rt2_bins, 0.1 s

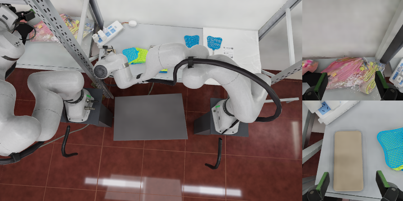R 249 296 66, 54 9 -84, 14 -99 -1, 90. L 352 684 387, 84 -1 -55, 0 -100 1, 91. Camera -275 4 1257, 23 1 -97, 8 -100 1

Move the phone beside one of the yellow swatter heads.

0 128 128 128 128 128 128 1 128 128 128 128 128 128 0
